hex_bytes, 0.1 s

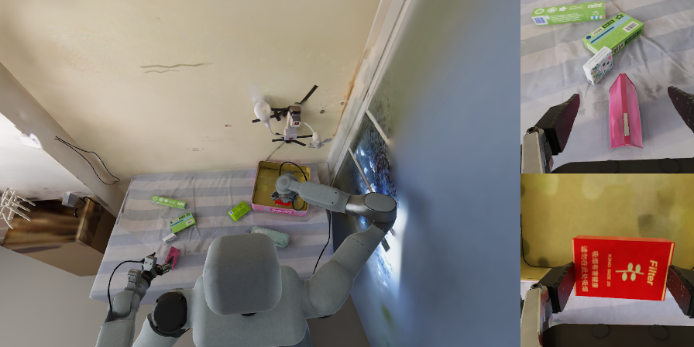R 99 1259 624, 2 98 22, 99 0 -12, 80. L -453 1256 350, 14 65 75, 98 1 -19, 82. Camera 1357, -1 85 53, 100 1 0

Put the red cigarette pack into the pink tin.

80C82E85C8008008009D68008008008008008002FA
